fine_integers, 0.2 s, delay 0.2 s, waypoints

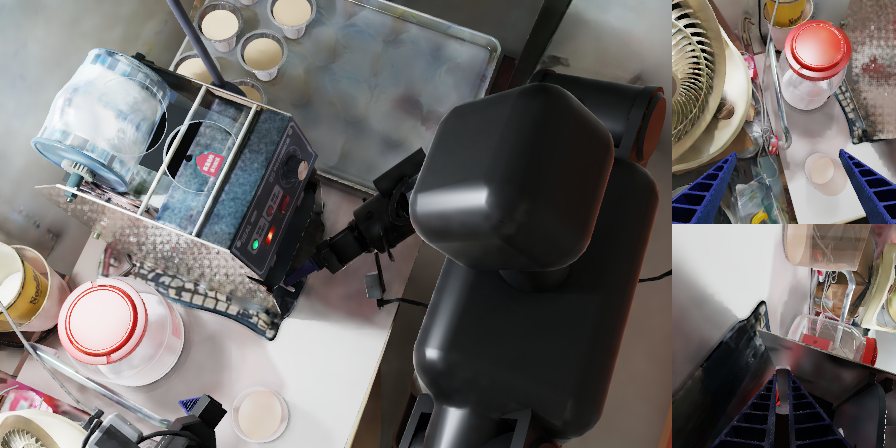R 303 29 81, 53 74 -42, 9 44 89, 13. L 352 322 314, 58 -15 -80, -25 -97 0, 103. Camera 139 238 1221, 11 -28 -95, -93 -36 0
30300,2871,8067,5124,22816,13792,1332,35198,32237,31360,28869,-3677,9583,10340

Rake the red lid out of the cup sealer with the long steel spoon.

29982,2453,6692,5829,23758,14107,0,35198,32237,31360,28869,-3677,9583,10340
